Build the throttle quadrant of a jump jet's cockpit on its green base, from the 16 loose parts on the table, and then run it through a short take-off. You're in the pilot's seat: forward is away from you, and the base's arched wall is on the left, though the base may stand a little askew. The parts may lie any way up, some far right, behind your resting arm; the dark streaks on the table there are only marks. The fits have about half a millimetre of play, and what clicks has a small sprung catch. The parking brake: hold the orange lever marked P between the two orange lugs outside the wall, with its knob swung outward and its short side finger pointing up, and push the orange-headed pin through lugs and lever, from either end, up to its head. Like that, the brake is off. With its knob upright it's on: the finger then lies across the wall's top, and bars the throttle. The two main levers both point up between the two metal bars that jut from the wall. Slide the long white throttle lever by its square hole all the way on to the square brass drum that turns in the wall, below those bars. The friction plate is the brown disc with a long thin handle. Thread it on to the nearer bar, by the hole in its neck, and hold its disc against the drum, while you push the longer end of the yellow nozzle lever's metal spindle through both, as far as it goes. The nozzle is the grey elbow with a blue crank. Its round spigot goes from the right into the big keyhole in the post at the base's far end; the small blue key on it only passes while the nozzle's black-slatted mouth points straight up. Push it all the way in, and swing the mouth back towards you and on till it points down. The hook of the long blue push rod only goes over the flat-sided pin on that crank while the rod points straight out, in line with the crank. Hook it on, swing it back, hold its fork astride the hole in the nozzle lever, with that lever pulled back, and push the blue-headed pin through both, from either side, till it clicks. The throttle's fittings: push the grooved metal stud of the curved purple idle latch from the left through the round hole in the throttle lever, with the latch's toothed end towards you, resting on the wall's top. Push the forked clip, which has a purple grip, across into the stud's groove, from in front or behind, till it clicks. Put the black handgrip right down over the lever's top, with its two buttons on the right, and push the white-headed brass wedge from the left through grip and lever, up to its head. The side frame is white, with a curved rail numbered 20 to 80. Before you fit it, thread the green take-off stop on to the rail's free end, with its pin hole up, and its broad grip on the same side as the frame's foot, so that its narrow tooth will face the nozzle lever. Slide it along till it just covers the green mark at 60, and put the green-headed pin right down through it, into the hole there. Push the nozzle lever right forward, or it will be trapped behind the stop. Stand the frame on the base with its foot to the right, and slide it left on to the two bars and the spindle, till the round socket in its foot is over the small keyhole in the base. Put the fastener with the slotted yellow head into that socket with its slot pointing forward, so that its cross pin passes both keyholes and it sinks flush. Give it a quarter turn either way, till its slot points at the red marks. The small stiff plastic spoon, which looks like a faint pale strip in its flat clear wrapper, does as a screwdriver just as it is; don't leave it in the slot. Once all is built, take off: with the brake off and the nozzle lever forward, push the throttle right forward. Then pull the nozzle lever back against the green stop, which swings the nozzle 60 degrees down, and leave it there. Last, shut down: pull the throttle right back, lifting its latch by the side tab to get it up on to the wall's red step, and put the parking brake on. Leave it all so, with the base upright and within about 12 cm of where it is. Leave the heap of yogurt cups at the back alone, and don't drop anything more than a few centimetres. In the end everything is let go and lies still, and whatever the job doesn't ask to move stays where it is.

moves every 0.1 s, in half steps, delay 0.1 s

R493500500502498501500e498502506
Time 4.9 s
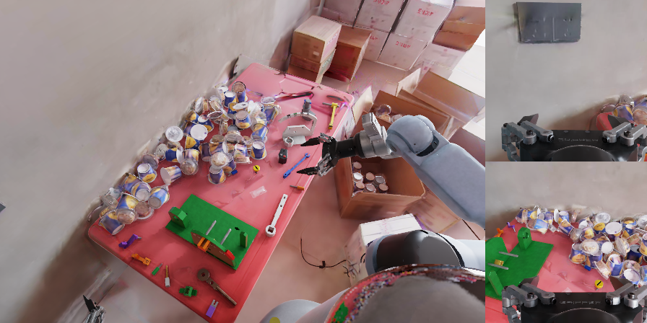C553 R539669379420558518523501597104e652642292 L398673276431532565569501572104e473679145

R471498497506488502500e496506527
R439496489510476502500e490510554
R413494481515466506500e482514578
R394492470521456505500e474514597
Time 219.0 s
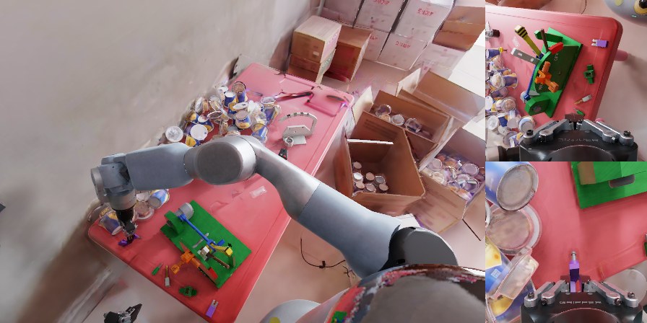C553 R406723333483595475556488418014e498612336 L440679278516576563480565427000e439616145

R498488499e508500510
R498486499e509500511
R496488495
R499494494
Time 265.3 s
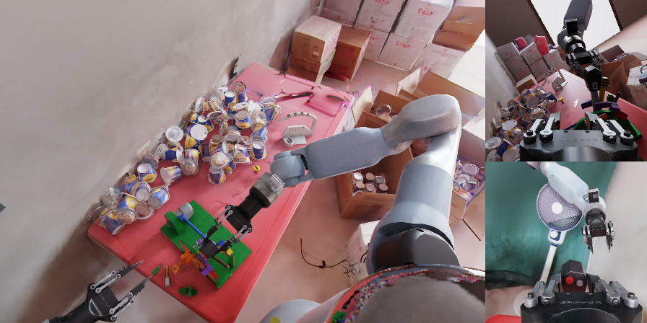C553 R474674310429525434430466563038e610615361 L442669297565526572556549433038e426621167

R499510502
R500510500
R499512502
R499514502
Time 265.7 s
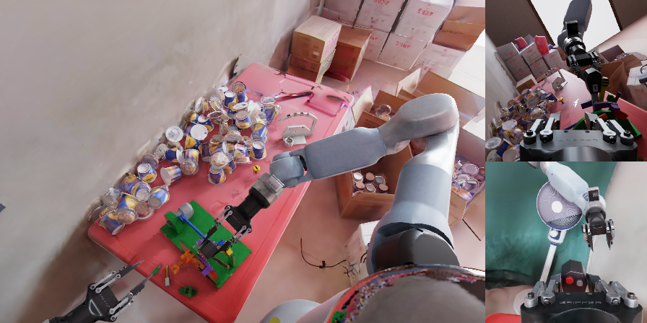C553 R474675310429525434430466563038e609615362 L442669297565526572556549433038e426621167

R501514503
R499516504
R499520504
R499524504501502496490
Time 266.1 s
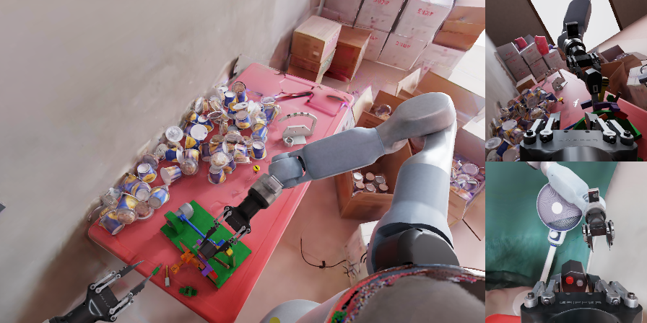C553 R473675310429523433430466562038e608614362 L442669297565526572556549433038e426621167

R500500500500500500490
R500500500
hold
hold
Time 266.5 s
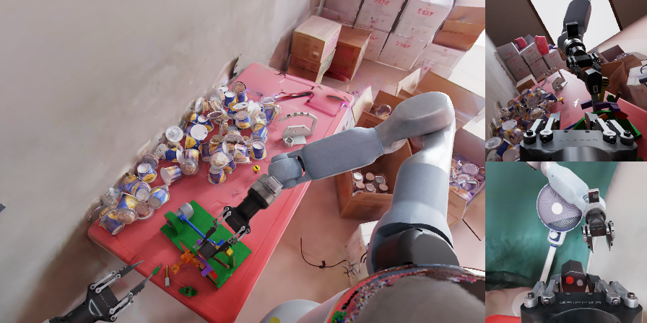C553 R473675310429523433430466562038e608614362 L442669297565526572556549433038e426621167

hold
R502504501501502496490
R502504501500504493490
R502504501
R500504500
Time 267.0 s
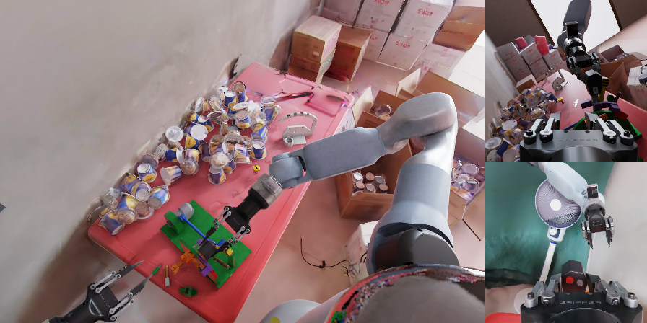C553 R473676310429526435430468564038e608614362 L442669297565526572556549433038e426621167

R499506502
R499508502
R499510502
R500510500
